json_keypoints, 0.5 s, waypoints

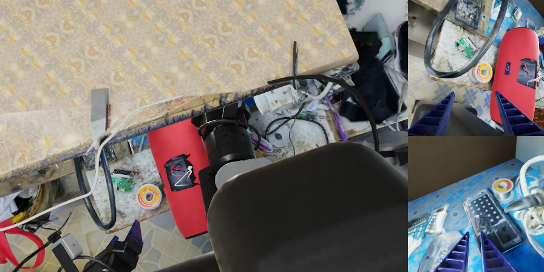R 390 -65 55, 88 -14 -45, -27 -93 -25, 18. L 154 201 105, 60 -32 -73, 23 -81 54, 64. Camera 129 48 1107, 15 -5 -99, -33 -94 0
{"right": {"points": [284.4, -47.9, 108.8, 395.7, -47.0, 60.1, 385.3, -82.6, 50.6]}, "left": {"points": [82.3, 240.1, 193.0, 163.3, 167.3, 127.5, 144.4, 235.1, 82.2]}}

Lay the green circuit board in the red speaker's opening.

{"right": {"points": [230.7, -60.9, 146.3, 321.7, -29.7, 72.1, 316.6, -65.4, 60.5]}, "left": {"points": [82.5, 240.0, 193.2, 163.5, 167.7, 127.4, 144.6, 234.8, 82.6]}}
